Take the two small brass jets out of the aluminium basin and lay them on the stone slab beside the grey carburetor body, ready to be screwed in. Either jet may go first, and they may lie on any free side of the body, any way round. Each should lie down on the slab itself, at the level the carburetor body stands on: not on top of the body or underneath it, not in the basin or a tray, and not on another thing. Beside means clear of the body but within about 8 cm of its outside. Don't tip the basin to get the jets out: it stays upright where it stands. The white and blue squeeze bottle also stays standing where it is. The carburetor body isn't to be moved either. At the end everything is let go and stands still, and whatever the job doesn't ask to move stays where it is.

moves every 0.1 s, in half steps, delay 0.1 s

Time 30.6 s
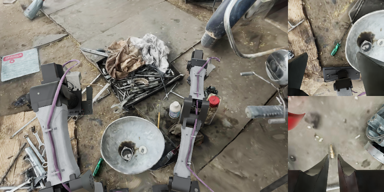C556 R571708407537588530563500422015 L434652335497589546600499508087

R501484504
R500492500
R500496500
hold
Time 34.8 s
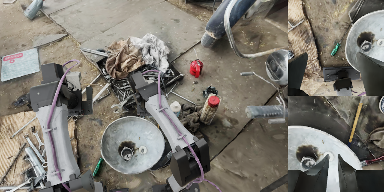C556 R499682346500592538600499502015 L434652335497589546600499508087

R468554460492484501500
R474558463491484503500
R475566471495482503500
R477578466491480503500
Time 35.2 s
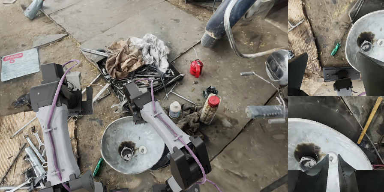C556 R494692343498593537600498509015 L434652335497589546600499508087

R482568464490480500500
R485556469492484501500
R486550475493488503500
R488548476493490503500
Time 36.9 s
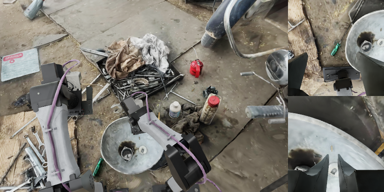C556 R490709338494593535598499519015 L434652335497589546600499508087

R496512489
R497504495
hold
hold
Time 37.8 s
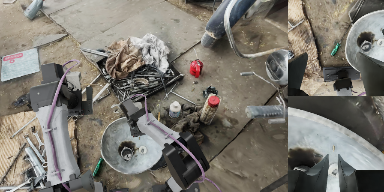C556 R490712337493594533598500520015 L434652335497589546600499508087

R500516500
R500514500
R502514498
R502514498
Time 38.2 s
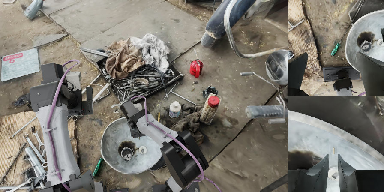C556 R490714337493594533598500520015 L434652335497589546600499508087

R502512500
R502510500
R500506500
hold
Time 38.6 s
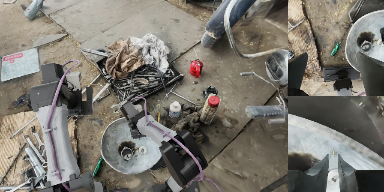C556 R490717336493594533598500520015 L434652335497589546600499508087

hold
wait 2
R502504502
R502506502
R502508500
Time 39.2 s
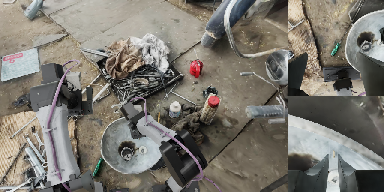C556 R489717337493594533598500521015 L434652335497589546600499508087

R502508500
R502508500
R502508500
R502508500
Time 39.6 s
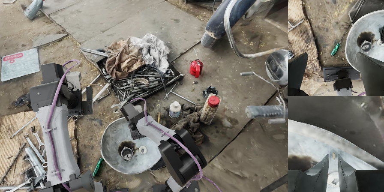C556 R489718337493594533598500521015 L434652335497589546600499508087

R502508500
R504510499
R504510499
R500500500500500500500
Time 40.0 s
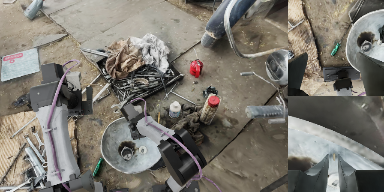C556 R489719337493594533598500521015 L434652335497589546600499508087

R500500500
hold
hold
R500502500500500500495
R500506500500500500495
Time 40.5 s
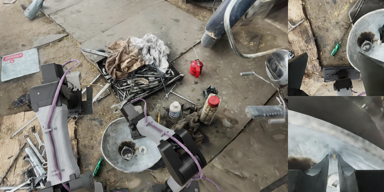C556 R489719337493594533598500521014 L434652335497589546600499508087

R500506500500500500495
R500506500500500500495
R500500498498500500495
R501494496
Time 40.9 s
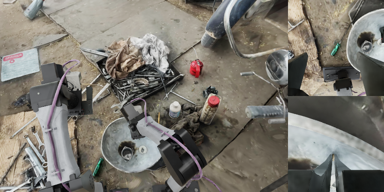C556 R489719337493594534598500521004 L434652335497589546600499508087

R500488498
R500484498
R498482502
R497484504502500502507
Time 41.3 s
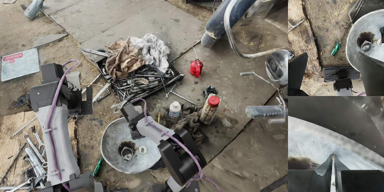C556 R489719337493594533598500521004 L434652335497589546600499508087

R497486506
R497486504
R497486504
R497486504
R497486506
R495486507
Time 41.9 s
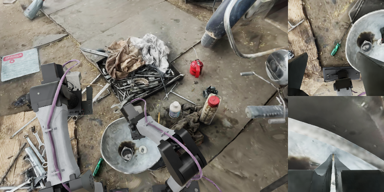C556 R490719336494594532598500521004 L434652335497589546600499508087

R495486505
R495486507
R494488509
R494490509
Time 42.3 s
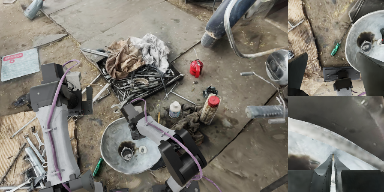C556 R490718336493595532598500521004 L434652335497589546600499508087

R497494506
R500498502
hold
hold
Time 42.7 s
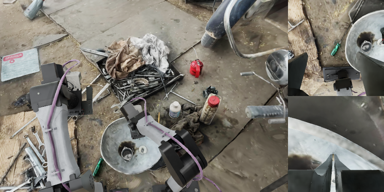C556 R489717337493594533598500521004 L434652335497589546600499508087

hold
hold
R498500498500486500500
R495498495500470500500
R493496493500458500500
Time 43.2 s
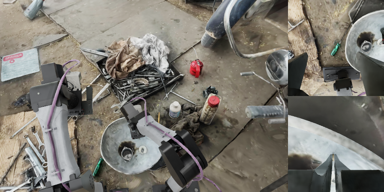C556 R489717337491594533597501525004 L434652335497589546600499508087

R492498488500450498500
R490502486500448498500
R489506484500446498500
R488508478498446498500
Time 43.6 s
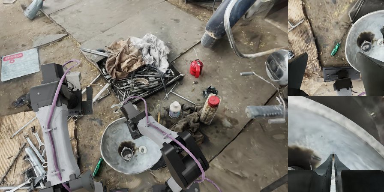C556 R487715337484593532590500544004 L434652335497589546600499508087

R488512474498444498500
R489514472498444500500
R489516470496444499500
R490518466494442497500
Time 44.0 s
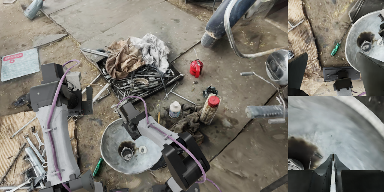C556 R485714336476593529576500565004 L434652335497589546600499508087

R490520464494442497500
R490520462494442497500
R492522462494444497500
R492524462494444497500
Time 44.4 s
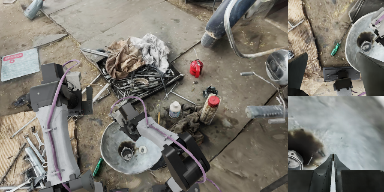C556 R482714334468592523556499583004 L434652335497589546600499508087

R494524462493444495500
R494526462493442495500
R494526464492442497500
R493526470492442497500
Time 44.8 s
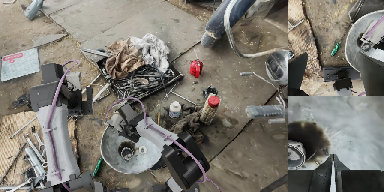C556 R481714332464592514532498595004 L434652335497589546600499508087

R493526472492442497500
R492526478492458497500
R490522486494472499500
R492520488494484501500
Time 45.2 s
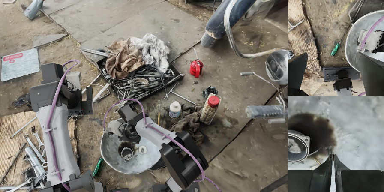C556 R480716329463593505509498600004 L434652335497589546600499508087

R494520487492490499500
R496520487492494499500
R496520487492496499500
R496520487492496499514
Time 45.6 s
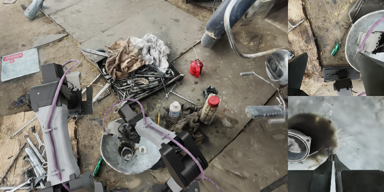C556 R480716329462593504506498600004 L434652335497589546600499508087

R496520487492498499510
R498518489492498499505
R499512492
R501508494
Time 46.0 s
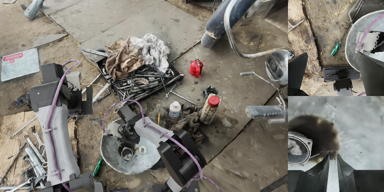C556 R479718328463593501505501600014 L434652335497589546600499508087

R501504496
R503502496
R503500496
R502498498
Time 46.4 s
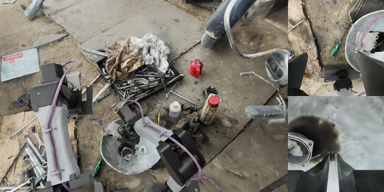C556 R479718328462593501505501600014 L434652335497589546600499508087

R508484491500490498500
R513470486500482498500
R517460483502468498500
R514448488508458501500
R506450499511462506500
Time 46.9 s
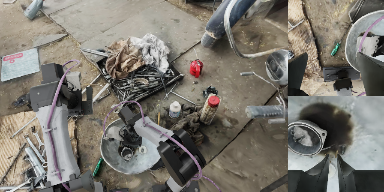C556 R483718323468594492495507600014 L434652335497589546600499508087

R501458504513468506500
R504468503511472506500
R506472501510476504500
R504472503509480506500
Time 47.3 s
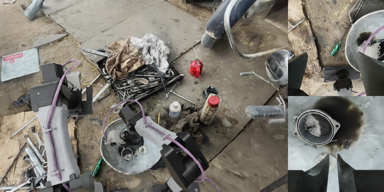C556 R485715321469594488479506598014 L434652335497589546600499508087

R499474506509488506500
R497476508509494506500
R497478508507498505500
R499480508505498505500
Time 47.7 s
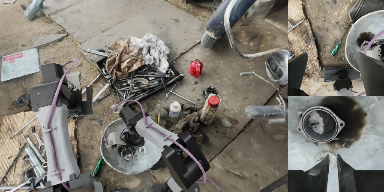C556 R485714321469594487472504596014 L434652335497589546600499508087

R499480506506498503500
R497482506506500503500
R497486508
R499492506
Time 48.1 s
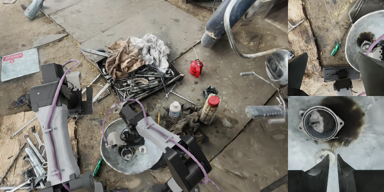C556 R485712321468594489471502596014 L434652335497589546600499508087

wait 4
R504506501
R504512499
R505518495
R508524491
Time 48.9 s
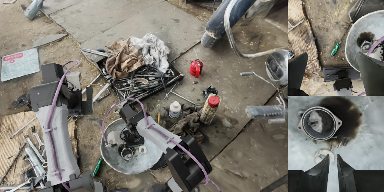C556 R484711322467594489471501596014 L434652335497589546600499508087

R512530490
R515536484
R515536484495500495500
R515536486495500495500
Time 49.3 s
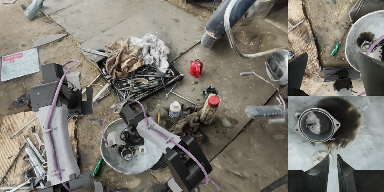C556 R484713322466594491471499596014 L434652335497589546600499508087

R515534486495500495500
R515534486495500495500
R513532484495500495500
R513528484495500495500
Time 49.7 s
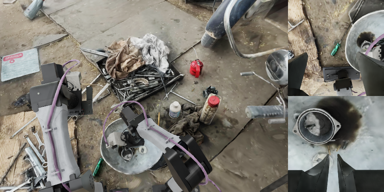C556 R484714322466594491471499596014 L434652335497589546600499508087

R513526484493500495500
R513524486495500495500
R513524486495500495500
R510520490495500495500
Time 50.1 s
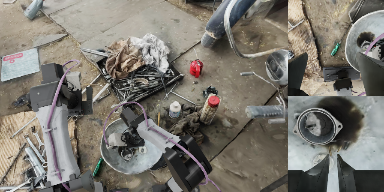C556 R485716321467594491471499596014 L434652335497589546600499508087

R507514493
R505510497
R502508498
R502504500
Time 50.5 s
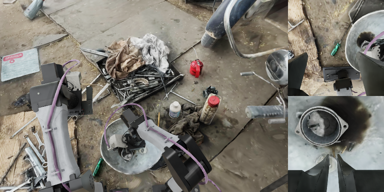C556 R486717320468594489471501596014 L434652335497589546600499508087

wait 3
R498502502
R497502504
R497504506
R497504506
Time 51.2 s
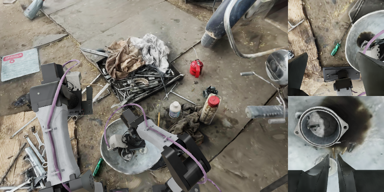C556 R486718320468594488471502596014 L434652335497589546600499508087

R497504506
R497504504
R500506502
R502506500
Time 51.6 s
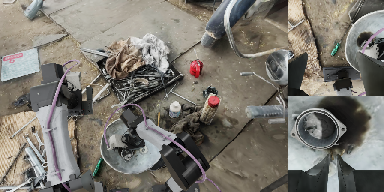C556 R485719321468594489471502596014 L434652335497589546600499508087

R502508500
R500500500
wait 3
R500504502500500500495
R500506502500500500495
R500506498500500500495
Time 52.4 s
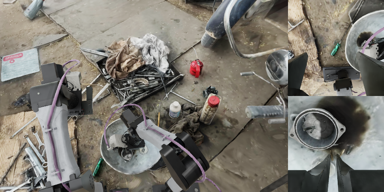C556 R485719321468594489471501596009 L434652335497589546600499508087

R501506494498500500495
R503496494
R503486492
R503472494
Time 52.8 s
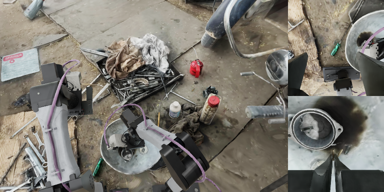C556 R485719322468594490471500596004 L434652335497589546600499508087

R500460498
R491460507503500505507
R483462517508500510500
R483468515508500510500
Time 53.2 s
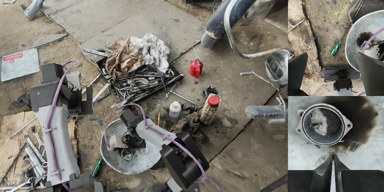C556 R487718319471595486471505596004 L434652335497589546600499508087

R485468514507500507500
R485468514507500507500
R485468516508500510500
R485476514507500507500
R491484507503500505500
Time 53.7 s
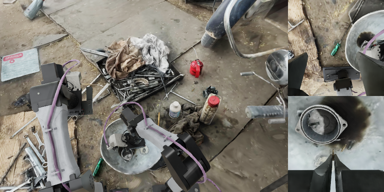C556 R486716321469594488471502596004 L434652335497589546600499508087

R496494501
hold
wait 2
R502472500
R504444503
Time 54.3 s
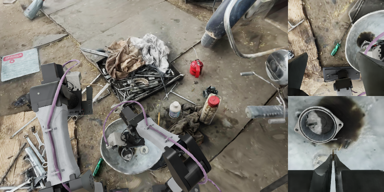C556 R485714321469594489471502596004 L434652335497589546600499508087

R504406515503506505500
R504384523505512505500
R509390528505528505500
R511406530505540505500
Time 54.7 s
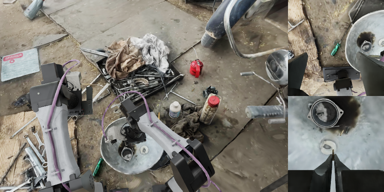C556 R487698322468594489474503597004 L434652335497589546600499508087

R523424530502550502500
R531432534498554502500
R540440541500556500500
R546448549500558500500
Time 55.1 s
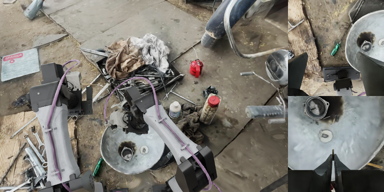C556 R490684327464593498497501600004 L434652335497589546600499508087

R554462552498556498500
R559472557499556496500
R562488561497556495500
R566502564493556495500
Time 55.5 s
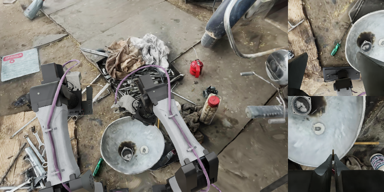C556 R499675334462592510526500597004 L434652335497589546600499508087

R568512564493556495500
R568514564493556495500
R568514566495554495500
R567514570497556495500
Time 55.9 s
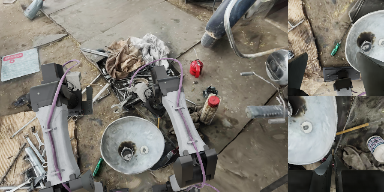C556 R510674345467592520555502584004 L434652335497589546600499508087

R569516569497556495500
R569516569496556497500
R571516569494556497500
R571516569494556497500
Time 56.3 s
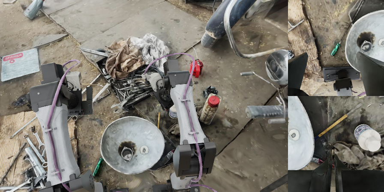C556 R521674355473592529576502565004 L434652335497589546600499508087

R571518569496558497500
R572518567497558495500
R574518565497558495500
R576520568497560495500
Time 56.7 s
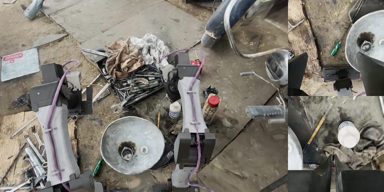C556 R529674363480592535589503546004 L434652335497589546600499508087

R578520568494560497500
R576522568494560497500
R576524564494560497500
R577526560494560497500
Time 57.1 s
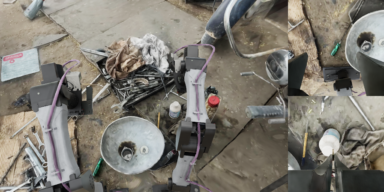C556 R540673374489591540598503520004 L434652335497589546600499508087

R577528558495562495500
R579534558497562495500
R576544556499562496500
R576552556501562496500
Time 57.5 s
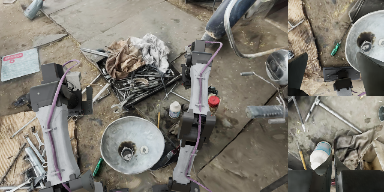C556 R550674383500591543600503492004 L434652335497589546600499508087

R574564555501562494500
R570572551499562494500
R566584544495562495500
R560592539492564497500
